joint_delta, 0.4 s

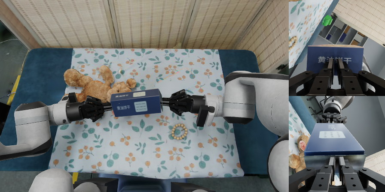R joints -11 11 2 -147 83 92 94, 403 -67 212, 7 100 -7, 47 3 88, 7. L joints 90 16 -62 -155 -70 104 -6, 373 168 195, 26 -96 -10, 51 5 86, 7. Camera 142 -1 868, 39 3 -92, 6 -100 -1

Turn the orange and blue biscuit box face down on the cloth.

R539369520344546651751501 L486340445421423490295501
